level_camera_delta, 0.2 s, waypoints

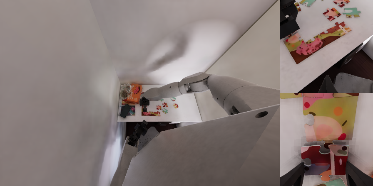R 49 962 325, 2 100 0, -100 2 1, 52. L 44 847 104, 47 63 62, 79 1 -61, 0. Base. Head -38 65. Camera 983, 0 90 44, 100 0 0

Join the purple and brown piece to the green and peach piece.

R500502498500500500495 L500500500500500500500 B500500500 E500499
